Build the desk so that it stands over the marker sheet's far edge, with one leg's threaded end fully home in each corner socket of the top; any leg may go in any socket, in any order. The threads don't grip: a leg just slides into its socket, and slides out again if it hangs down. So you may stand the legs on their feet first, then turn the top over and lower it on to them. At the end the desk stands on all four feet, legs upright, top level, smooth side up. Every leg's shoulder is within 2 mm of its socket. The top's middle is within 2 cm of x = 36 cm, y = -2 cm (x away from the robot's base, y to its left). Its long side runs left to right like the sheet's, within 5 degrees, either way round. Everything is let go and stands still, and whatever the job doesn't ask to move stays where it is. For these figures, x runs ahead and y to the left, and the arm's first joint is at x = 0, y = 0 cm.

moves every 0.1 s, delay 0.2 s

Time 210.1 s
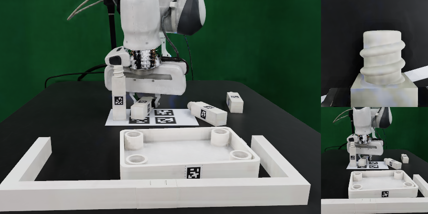C516 R491556438505597524598500478030e493399456

R533475498
R551479490499501501490
R561485482
R555490465
R545494447
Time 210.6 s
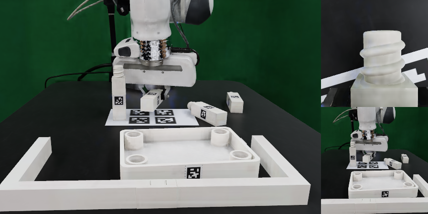C516 R502550435505597524598500478030e496396462

R523500433
R505505426502500500490
R492525442503500501490
R488543460503500502490
R490547479504499502490
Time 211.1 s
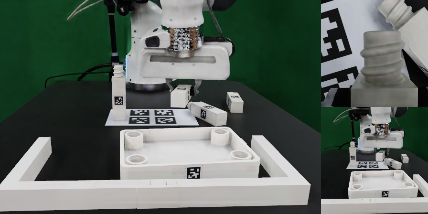C516 R513544415507598521597497477030e499397462

R493544489504498502490
R495534492502498502490
R497524492
R497516493
R497513493
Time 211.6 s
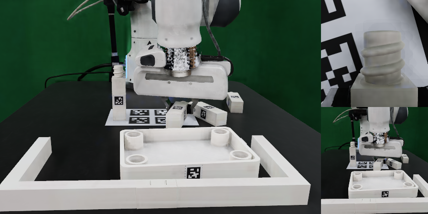C516 R511554412506597524597500477030e500403452

R497512494
R497512494
R497512495
R497511497
R498508498
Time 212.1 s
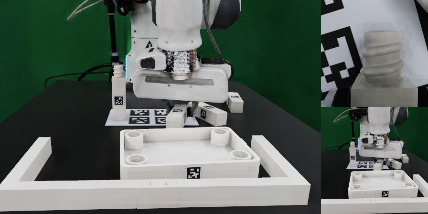C516 R511555410505597524598500478030e501404450

R500504499
hold
R500500500
hold
hold
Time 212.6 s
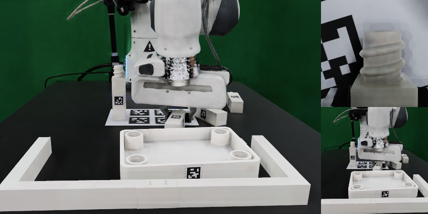C516 R510557409505597524598500478030e501406448

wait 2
R500500501500500500523
R500500501500500500523
R500500501500500500516
hold
R500498500
R500498499
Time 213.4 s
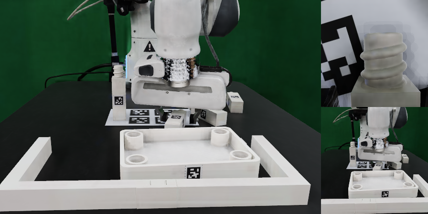C516 R510558410505597524598500478051e501406448

R500498500
R500493500
R500488500498500500500
R501482501493500501500
R501476501488500503500
R501473505483500504500
R502471511479500506500
R502473515478500506500
R502476516478501506500
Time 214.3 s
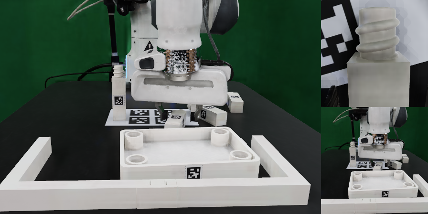C516 R510553406502600506598500479051e503404451

R501481516481501505500
R501485513485501504500
R500489511491501502500
R499491509495502501500
R497493507498502500500
